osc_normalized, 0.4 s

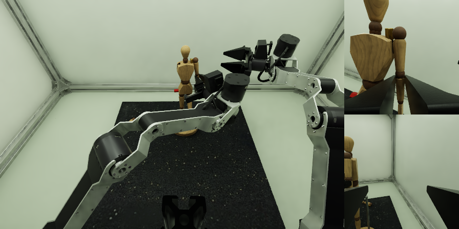R 562 -166 275, 27 96 0, 96 -27 0, 87. L 467 -59 257, 93 36 -4, 36 -92 16, 13. Camera -44 9 591, 70 4 -71, 3 -100 -3

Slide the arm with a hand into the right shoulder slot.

[0.000, 0.000, 0.000, 0.000, 0.000, 0.000, -0.99, -0.001, -0.001, -0.002, 0.000, 0.000, 0.000, 1.00]
